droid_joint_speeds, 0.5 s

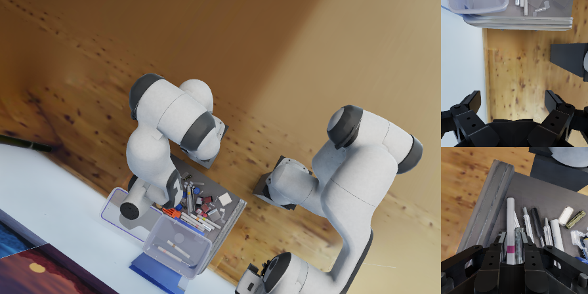R joints -25 -8 17 -168 -10 140 118, 242 -294 63, -34 -10 -94, -27 96 0, 19. L joints -1 -42 0 -153 1 114 46, 340 224 318, 4 1 -100, -100 4 -4, 85. Camera 139 -35 1259, -14 -8 -99, -49 87 0

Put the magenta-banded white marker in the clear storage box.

[-0.01, -0.03, -0.01, -0.03, 0.00, 0.01, -0.02, 0.78, 0.00, 0.00, 0.00, 0.00, 0.00, 0.00, 0.00, 0.00]
